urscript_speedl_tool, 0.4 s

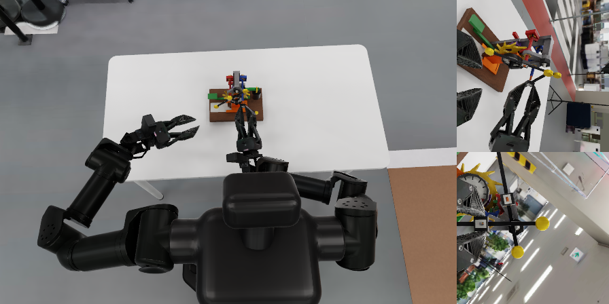R 50 1085 516, -14 -19 97, 78 -62 -1, 20. L -130 1066 446, 83 33 44, 47 0 -88, 27. Camera 1250, -1 95 30, 100 1 0

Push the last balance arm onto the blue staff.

speedl(in_tool([0.001, 0.001, 0.010, 0.00, 0.00, 0.00]), a=5) # right
rq_move(255) # right
speedl(in_tool([0.000, 0.000, 0.000, 0.00, 0.00, 0.00]), a=5) # left
rq_move(180) # left
